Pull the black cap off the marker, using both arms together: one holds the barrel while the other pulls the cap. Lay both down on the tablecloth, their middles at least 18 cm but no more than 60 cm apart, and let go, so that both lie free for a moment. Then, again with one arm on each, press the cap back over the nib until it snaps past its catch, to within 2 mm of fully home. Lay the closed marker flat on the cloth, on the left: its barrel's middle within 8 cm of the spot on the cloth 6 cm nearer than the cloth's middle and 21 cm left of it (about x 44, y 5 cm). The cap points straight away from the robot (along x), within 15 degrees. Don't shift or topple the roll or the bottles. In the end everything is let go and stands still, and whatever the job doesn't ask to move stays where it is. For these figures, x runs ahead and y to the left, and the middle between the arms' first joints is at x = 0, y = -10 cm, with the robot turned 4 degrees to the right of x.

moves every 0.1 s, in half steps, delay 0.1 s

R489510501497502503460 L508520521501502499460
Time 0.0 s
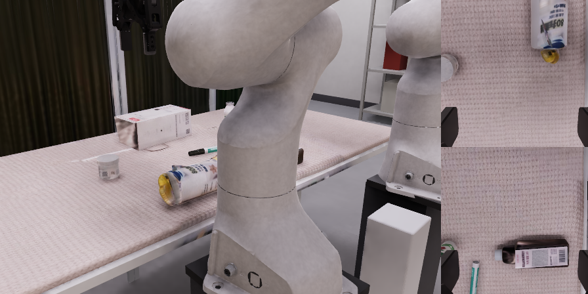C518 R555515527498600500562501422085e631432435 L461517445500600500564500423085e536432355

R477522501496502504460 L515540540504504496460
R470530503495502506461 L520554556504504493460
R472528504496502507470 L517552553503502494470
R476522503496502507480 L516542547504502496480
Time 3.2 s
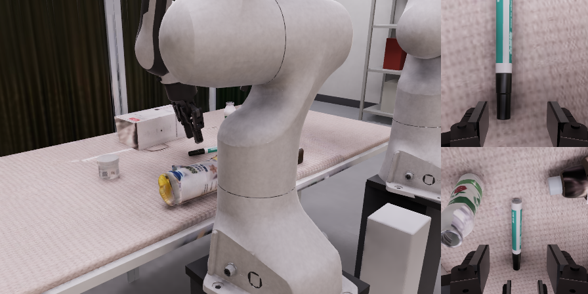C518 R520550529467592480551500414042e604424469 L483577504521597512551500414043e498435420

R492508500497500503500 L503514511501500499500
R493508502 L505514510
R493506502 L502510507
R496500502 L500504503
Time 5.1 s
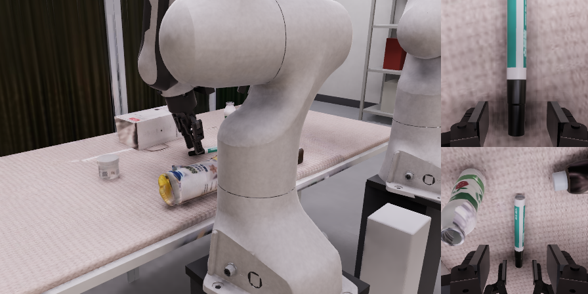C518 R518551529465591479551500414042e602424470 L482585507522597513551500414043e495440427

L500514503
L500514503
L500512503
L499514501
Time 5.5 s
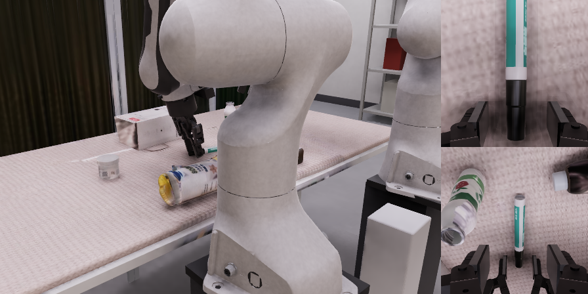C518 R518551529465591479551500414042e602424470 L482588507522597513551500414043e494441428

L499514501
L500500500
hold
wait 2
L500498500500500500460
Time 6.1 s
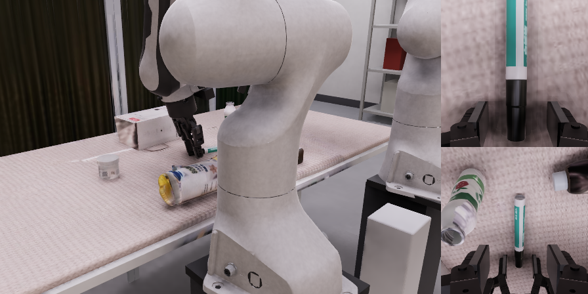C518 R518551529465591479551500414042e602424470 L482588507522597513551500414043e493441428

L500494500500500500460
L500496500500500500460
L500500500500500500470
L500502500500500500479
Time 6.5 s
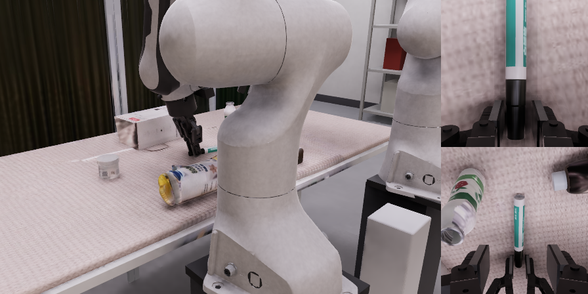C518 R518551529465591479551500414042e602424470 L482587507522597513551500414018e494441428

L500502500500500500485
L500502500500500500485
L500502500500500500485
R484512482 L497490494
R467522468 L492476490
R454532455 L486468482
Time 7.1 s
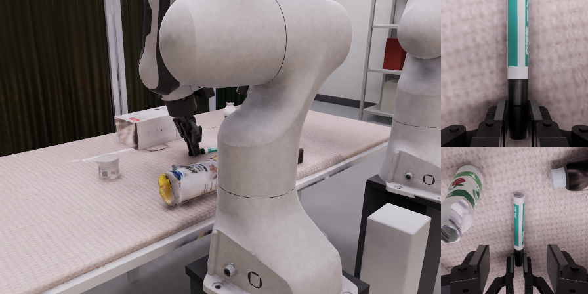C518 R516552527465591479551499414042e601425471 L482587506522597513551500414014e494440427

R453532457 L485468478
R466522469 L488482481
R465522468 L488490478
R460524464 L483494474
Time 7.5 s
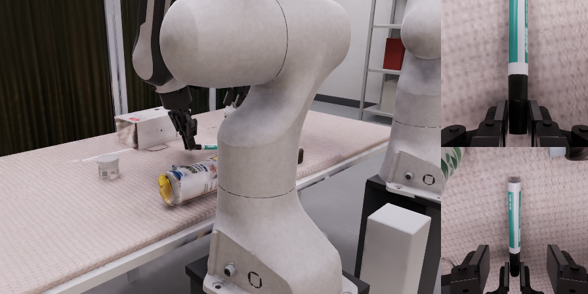C518 R507558518465591479551500414042e594426472 L479582503522597513551500414014e495437422

R454530458 L477494469
R454530458 L477494469
R456526462 L480494468
R459524462 L480496468
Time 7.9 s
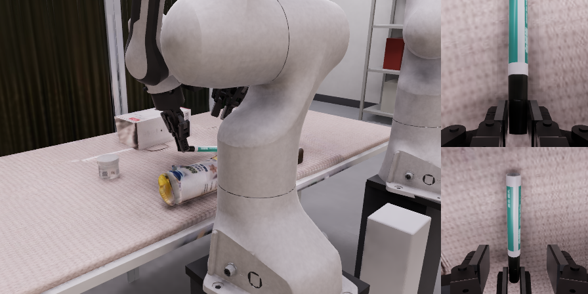C518 R498564509465591479551499414042e587427474 L475581497522597513551500414014e494435419

R472516477 L486496479
R482512484 L491496486
R481510485 L492496488
R478512480 L489496482
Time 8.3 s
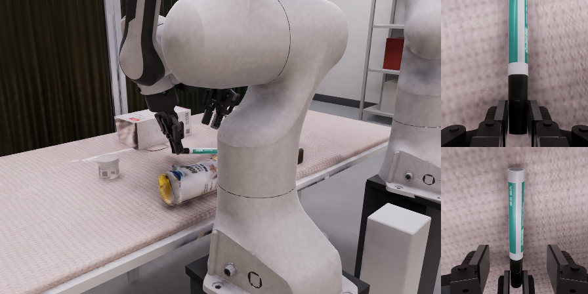C518 R493567504465591479551499414042e581429474 L472581493522597513551500414014e494434417

R481514482 L489496485
R488508489 L494496489
R490504491 L495496493
R490504491 L495496493
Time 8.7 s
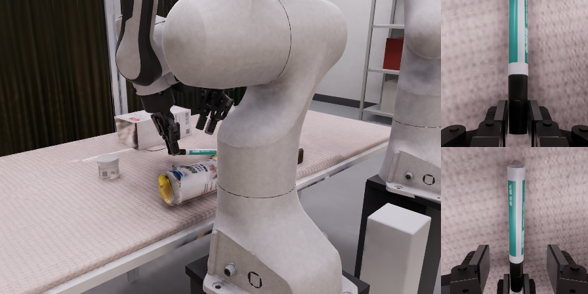C518 R489570501465591479551500414042e578431474 L470581490522597513551500414014e494434416

R490506491 L495496493
R491506492 L497496492
R490506493 L495498490
R493502496 L497498494
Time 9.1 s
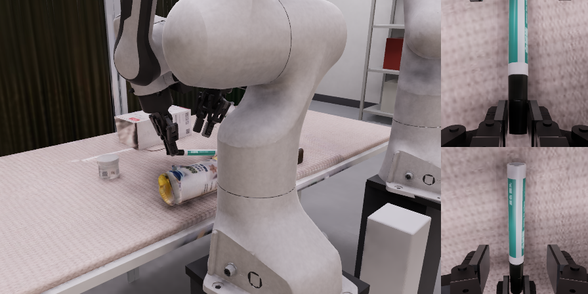C518 R487571499465591479551500414042e576431474 L469580488522597513551500414014e494433415

hold
hold
hold
hold
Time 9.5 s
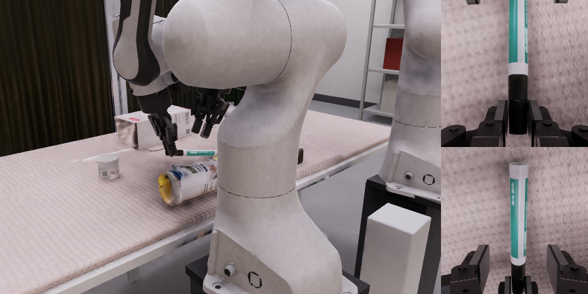C518 R487571499465591479551500414042e575432475 L469580488522597513551500414014e494433415

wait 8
R503506500 L500506500
R504514501 L500514500
R503522503 L500522500
R502524504 L497522503
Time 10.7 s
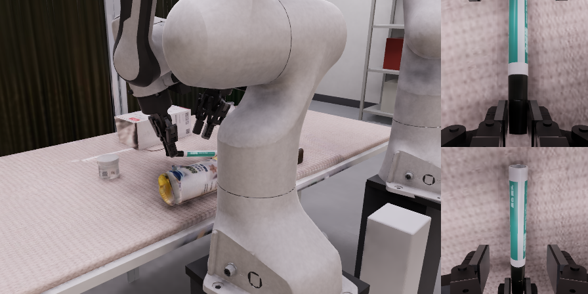C518 R488573499465592479551500414042e575432475 L469581488522597513551500414015e494434416

R497516503 L500516503
R499512501 L500516503
R499514501 L501518501
R500518503 L500520500
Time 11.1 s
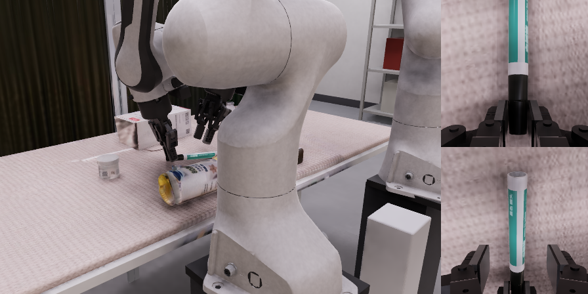C518 R488576499465592479551500414042e573433476 L469584488522597513551500414015e492435418

R499518504 L499520501
R497510503 L499514501
R497504500 L499508501
hold
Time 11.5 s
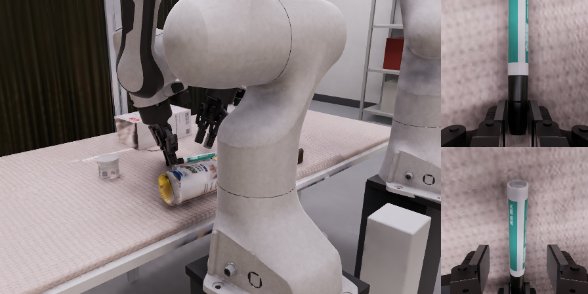C518 R489578499465592479551500414042e571434477 L469587488522597513550500414014e491437420

L500502500500500500516
L500502500500500500516
L500502500500500500516
L500500500500500500509
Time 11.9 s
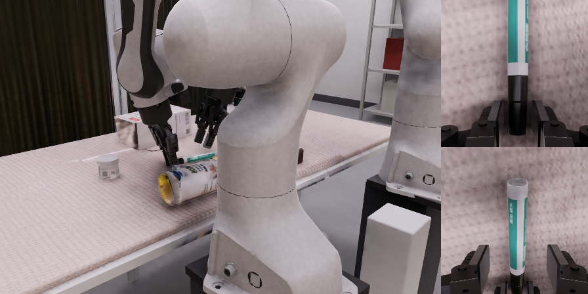C518 R488578499465591479551500414042e571434477 L469587488522597513551500414030e491437420

hold
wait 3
R501506501 L501500501
R503512503 L503500503
R503512503 L503500503
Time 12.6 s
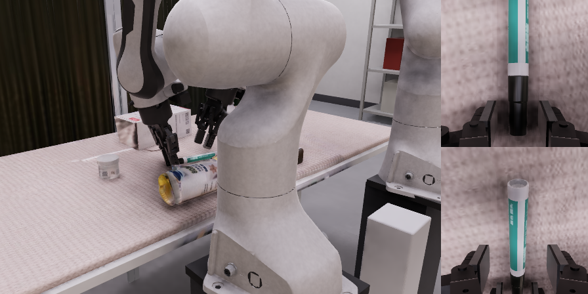C518 R489579500465592479551500414042e570435478 L469587488522597513550500414031e490437420

R501512501 L504500501
R501510501 L504500501
R501512501 L504500501
R500512503 L504502501
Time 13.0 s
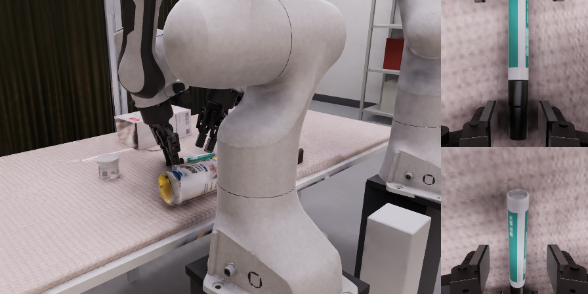C518 R489582500465592479551500414042e568436479 L470587489523597513550500414031e491437420

R500512500 L504502501
R500512500 L503502503
R500512500 L503502503
R499512501 L503502503
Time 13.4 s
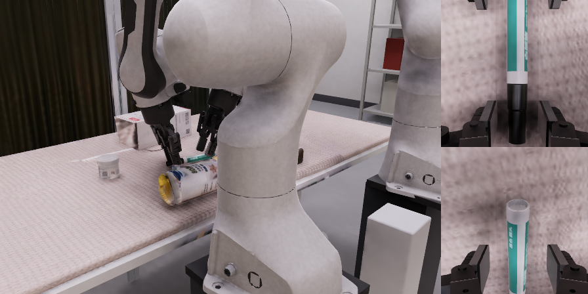C518 R489584500465592479551500414042e567437480 L470587489523596513550500414031e491437420

R500512500 L503502503
R500512500
R497510500
R499512501
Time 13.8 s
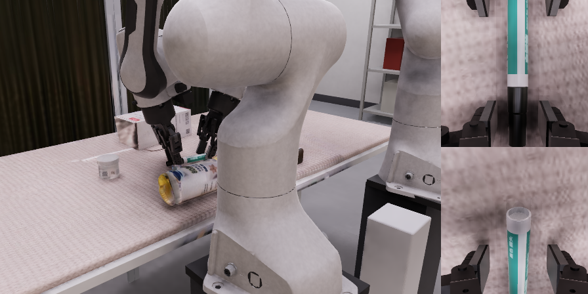C518 R489587500465592479551500414042e565439481 L471587489523597513550500414031e491437420

R500512500
R500500500
hold
R500498500
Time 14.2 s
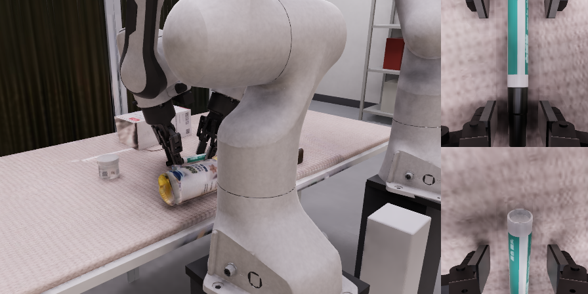C518 R489587500465591479551500414042e565439481 L471587489522597513551500414031e491437420

hold
R501496499500500500460 L500500500500500500469
R501494499500500500460 L500500500500500500469
R501494499500500500461 L500500500500500500472
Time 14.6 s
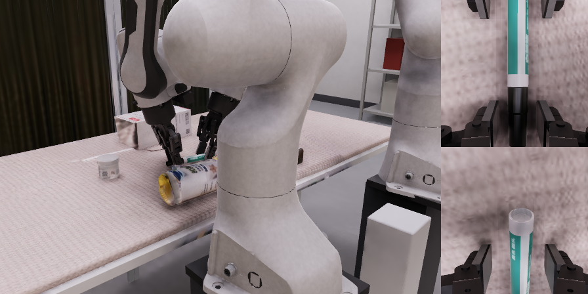C518 R489587500465591480550500414034e565439481 L471587489522597513551500414023e491437420

R503496497500500500470 L500500500500500500482
R503498497500500500480 L500500500500500500485
R503498500500500500485 L501500499500500500485
R501498499500500500485 L501500499500500500485
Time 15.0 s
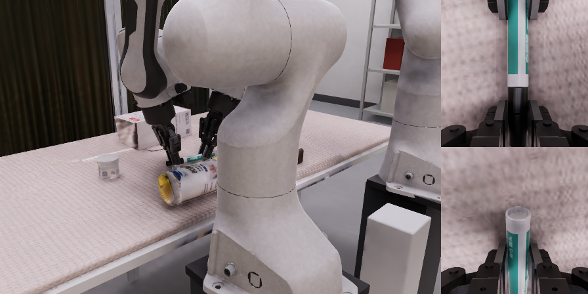C518 R489587500465591480550500414015e565439481 L471587489522597513551500414014e491437420

R501498499500500500485
R501490499 L501486499
R501482499 L501472499
R501472501 L488466492
R504474501 L478470485
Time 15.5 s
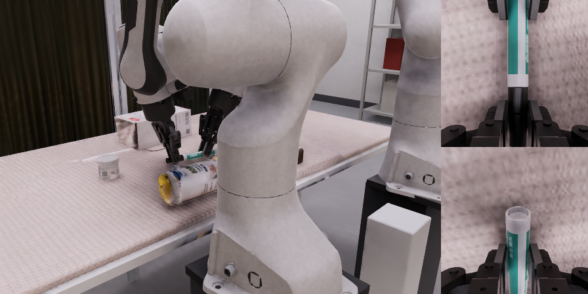C518 R489583500464591480550501414015e567437480 L470583489522597514551500414014e492435418

R515482508 L462482476
R528488517 L448492468
R552502532 L436504463
R547506526 L461508475
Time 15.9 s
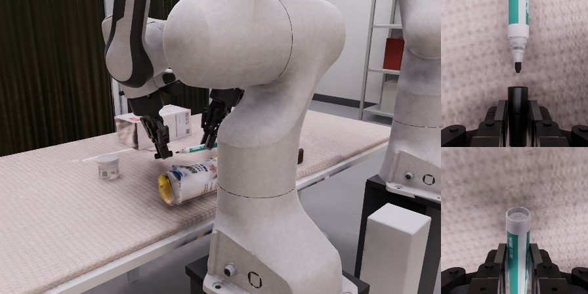C518 R492580502465591480550501414015e571435479 L463581484522597513551500414014e492434415

R536508520 L477508490
R529506516 L478508491
R520502510 L478504491
R513508506 L486508495
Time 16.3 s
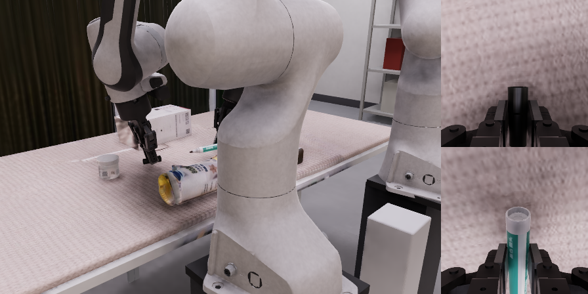C518 R500582506465591480550500414015e573434480 L457583481522597513551500414014e489434414

R507514504 L493512499
R506518503 L493514499
R503516506 L492512500
R503512506 L493510502
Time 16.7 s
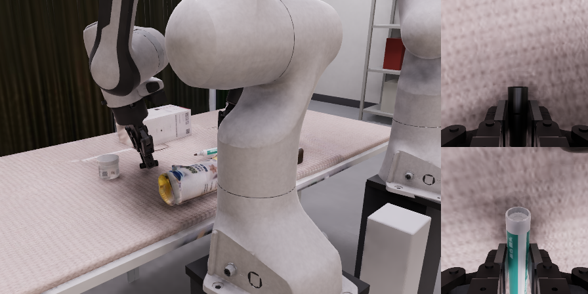C518 R502584507465591480550500414015e572435481 L456585480522597513551500414014e488436416

R504514504 L493512502
R504514504 L494510500
R500508503 L496504502
R496502502
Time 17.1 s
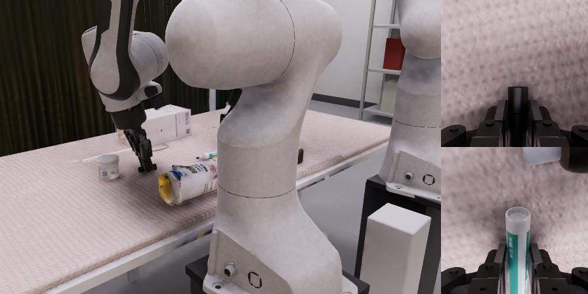C518 R503586508465591480550500414015e571436482 L455587479522597513551500414014e486437417

hold
hold
hold
hold
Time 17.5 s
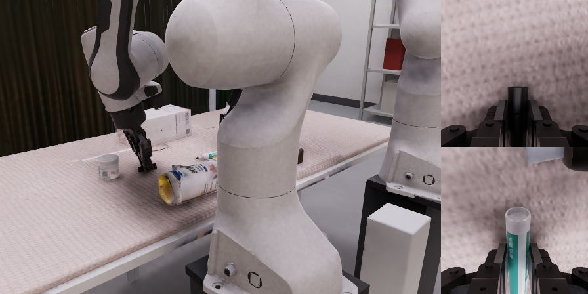C518 R503586508465591480550500414015e571436483 L455587479522597513551500414014e486437417

R499502501500500500528 L499500501500500500528
R500502500500500500528 L500500500500500500528
R500500500500500500528 L500500500500500500528
R500500500500500500518 L500500500500500500519
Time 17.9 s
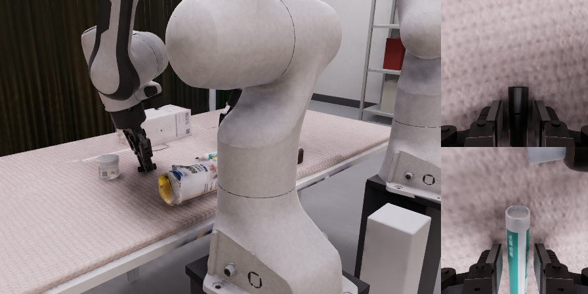C518 R503587508465591480550500414029e571436483 L455587480522597513551500414028e486437417

R500500500500500500509 L500500500500500500510
hold
hold
hold
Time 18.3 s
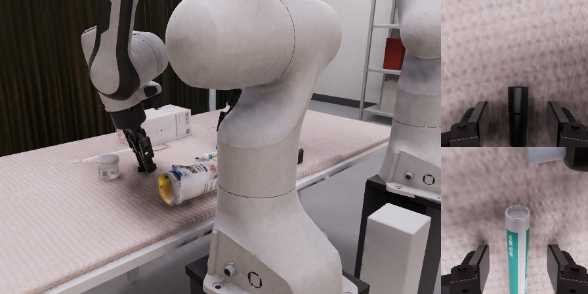C518 R503587508465591480550500414043e571435482 L455587480522597513551500414042e486436416

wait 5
R500484500 L501486499
R501468499 L501470499
R504452498 L503454497
R507450498 L503448494
R504472498 L503472494
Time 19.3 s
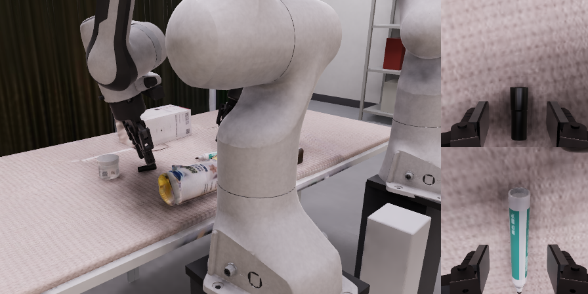C518 R502580508464591480550501414043e575433480 L455581480522596514551501414042e489434413

R503492497 L503492494
R503506497 L501506496
hold
hold
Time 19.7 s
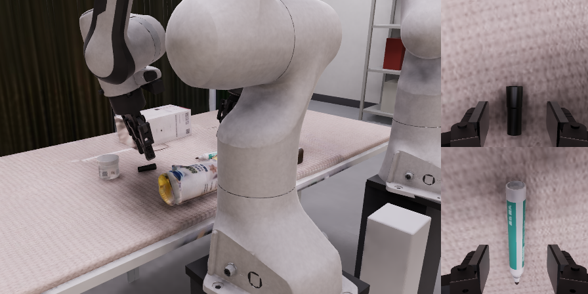C518 R503578507465591480550500414043e578431478 L455579479522597513551500414042e491432411

hold
hold
R500518500500500500488 L500516500500500500488
R500536500500500500488 L500536500500500500488
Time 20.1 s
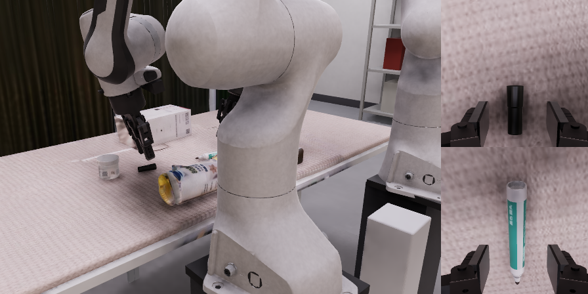C518 R503578507465591480550500414041e577432479 L455579479522597513551500414041e490433412

R500548500500500500491 L499548501500500500491
R497544500 L499546504
R496520502 L499520504
R499504501 L500504503
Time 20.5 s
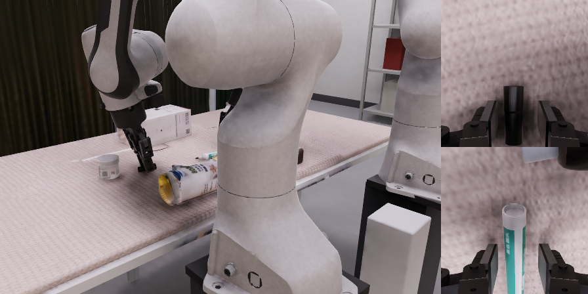C518 R503586507465591480550500414031e572435482 L455587479522597513551500414030e487436416

R499496501500500500469 L501498501501500499469
R500498500500500500469 L503500500501500499469
R501500499500500500473 L501500499500500500472
R501500499500500500482 L500500500500500500482
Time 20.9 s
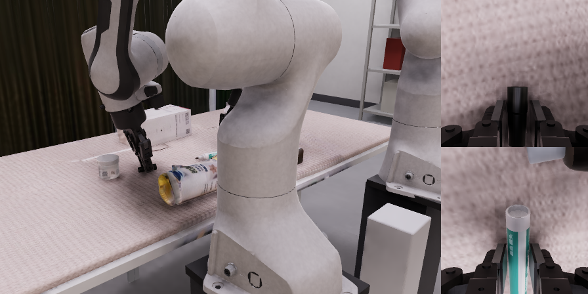C518 R503586508465591480550500414015e571436483 L455587479523597513551500414014e486437417

R501500499500500500485 L501500501500500500485
R501500499500500500485 L500500500500500500485
R501500499500500500485 L500500500500500500485
hold
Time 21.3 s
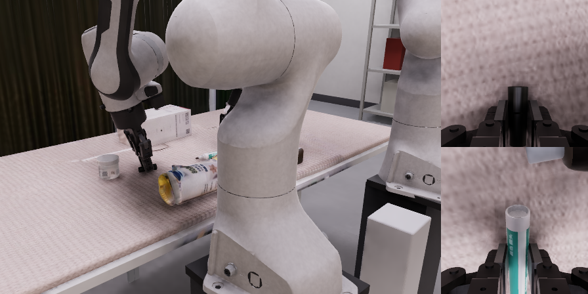C518 R503586508465591480550500414015e571435482 L455587479523597513550500414014e487436416

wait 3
R491480495 L509482505
R483462489 L517462511
R472458483 L528458517
R472474483 L529472516
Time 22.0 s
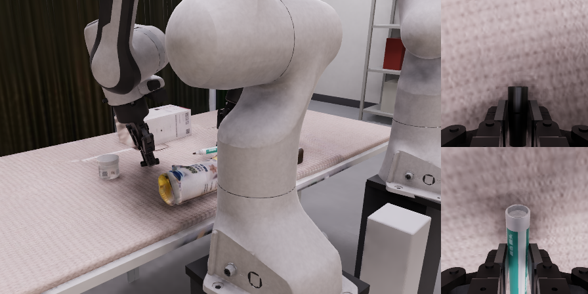C518 R500581506464591480550501414015e573434480 L457583481522597513550500414014e489435415

R477490487 L523490510
R477494493 L519496509
R480498492 L515496511
R483502492 L515498511
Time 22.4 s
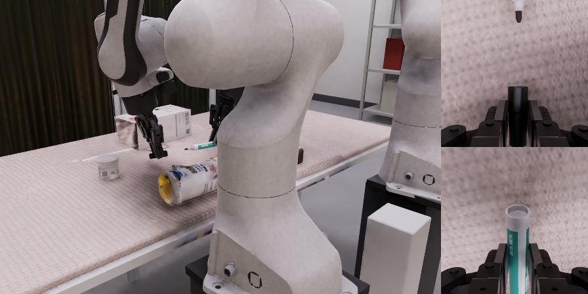C518 R496579503464591480550500414015e574433478 L462580484523597513550500414014e492433413

R484502494 L513500509
R483500495 L512500508
R484500494 L512500508
R484500494 L512500508
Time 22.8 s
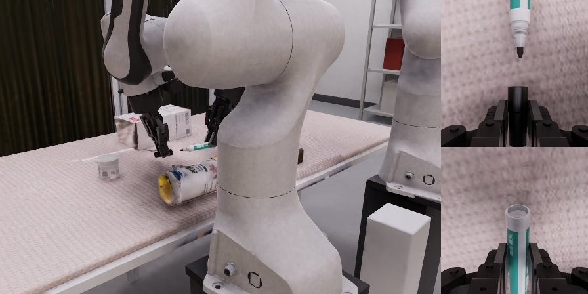C518 R493579502465591480550500414015e573433478 L465580485523597513550500414014e493433414

R489500498 L507500504
R494500500
hold
hold
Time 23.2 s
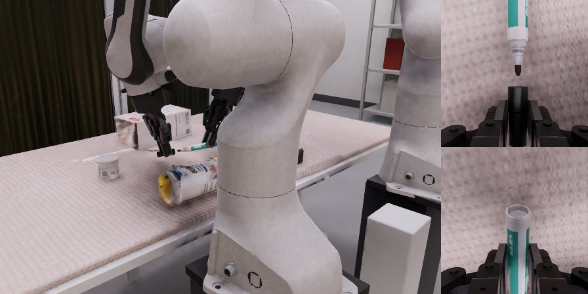C518 R492579501465591480550501414015e572434478 L466580486523597513550500414014e493433414

R493500496 L506500503
R488498492 L510500504
R485498489 L516500506
R484498491 L516498509
R484500491 L515500508
R484500491 L512500508
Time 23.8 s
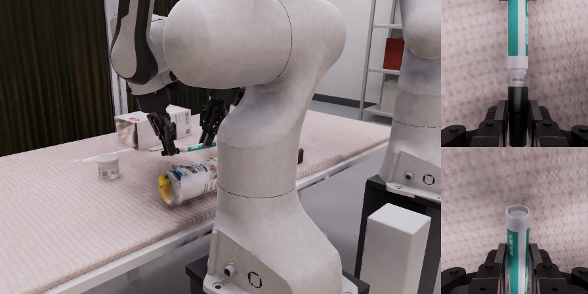C518 R490579500465591480550500413015e572434478 L469580487523597513550500414014e494433414

R487500494 L510500507
R487500494 L513500506
R481498491 L517500511
R483498489e493504499 L517500511e500500503
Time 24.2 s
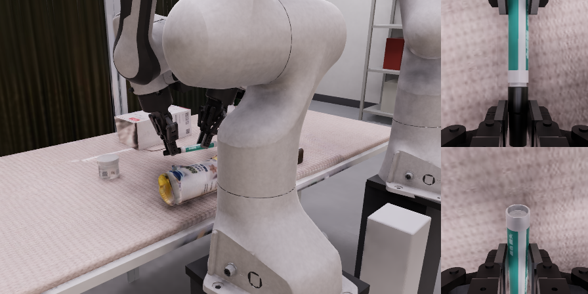C518 R489579499465592480550501413015e571434478 L469580488522597513551500414014e494433414

R481498488 L520498510
R481496488 L519498509
R483496489 L517498508
R483496489 L517498508
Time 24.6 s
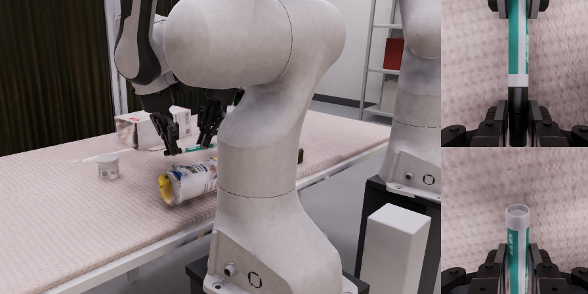C518 R488579499465592481550501413015e570435478 L470580488521597513551501414014e494433414

R483496489 L517498508
R483496489 L517498508
R483496489 L517498508
R483496489 L517498508
R483496489 L517498508
R483496489 L517498508
R483496489 L517498508
R491496495 L510498504
R501498499 L503500497
R500498497499498501528
R499496499499500501528
R497496500499500501528
R499498501500500500519
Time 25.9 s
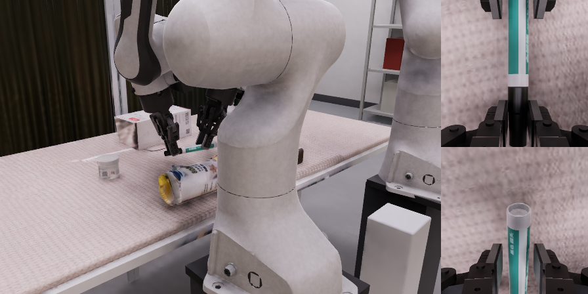C518 R488579499465591480550500414029e571434477 L470580488522597513551500414014e494433414

R509476505500500500510 L493494496
R516452509 L484488491
R528434514 L477486490500504500490
R533436517 L477488490500506500490
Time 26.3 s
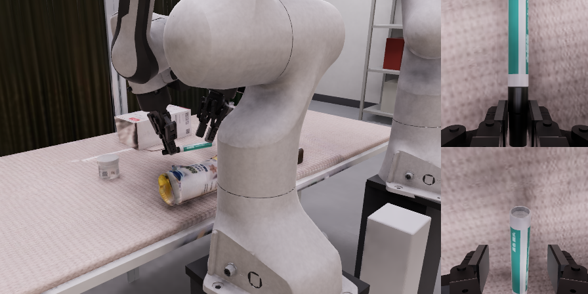C518 R491570501464591480550501414043e577431475 L467578487523597513550500413014e494432413

R526458513 L484494494500506500490
R531462517 L489496498500514500490
R539460522 L492498500497524500490
R547454526 L490500502497526500490
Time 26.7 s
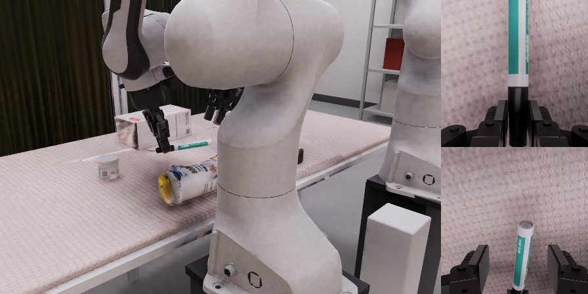C518 R496563504465591480550501414043e588427471 L465577486524596512542501409014e493432412

R548452525 L486504503500524500490
R546456523 L487504502500526500490
R545458525 L487502502500524500490
R526476513 L487502505497530500490
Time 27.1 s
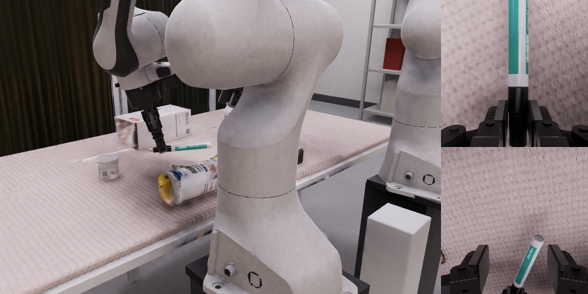C518 R507552510464591480550501414043e600424467 L463577487525596506522501402014e491434414

R507494501 L485506502499536501490
R497506497 L482506505497536500490
L482504505500536500490
L483502504500538500490
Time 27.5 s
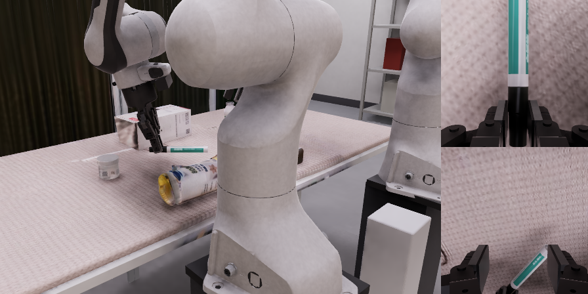C518 R508551510465591480551500414043e603424465 L461578487526597500498500400014e489435416

L483504504500538500490
L485504505497538500490
L483504506497538500490
L483504506499536501490
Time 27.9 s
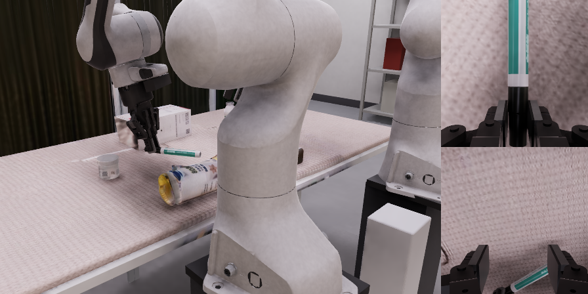C518 R508551510465591480550500414043e603424466 L457578488525597492469501405014e486437418

L483504504500536500490
L483508504500538500490
L485508505500538500490
L480524507499536501490
